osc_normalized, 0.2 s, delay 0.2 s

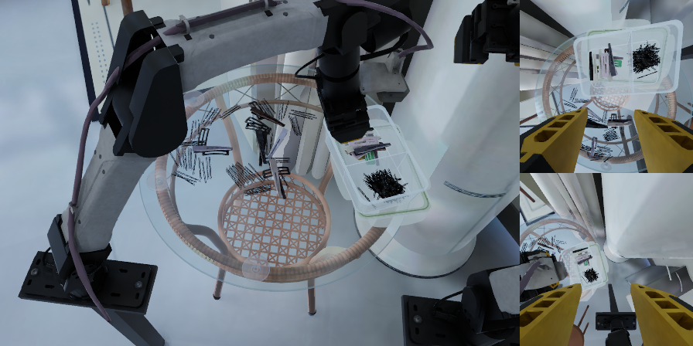R 275 -255 309, 46 -2 -89, 2 -100 3, 60. L 285 -80 150, 15 -20 -97, -95 -29 -9, 60. Camera -199 1 695, 54 7 -84, 12 -99 0

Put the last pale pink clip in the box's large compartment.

[0.000, 0.000, 0.000, 0.000, 0.000, 0.000, -0.28, -0.037, 0.047, 0.029, 0.007, 0.006, 0.000, -0.28]
